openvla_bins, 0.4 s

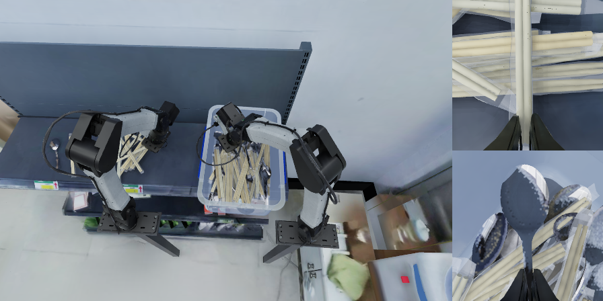R 9 -30 952, -23 16 96, 82 -50 28, 7. L -294 -24 991, -38 28 88, 45 -77 44, 10. Camera 884, 1 -49 -87

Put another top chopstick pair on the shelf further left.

131 121 109 128 130 127 0 125 119 110 127 128 129 0
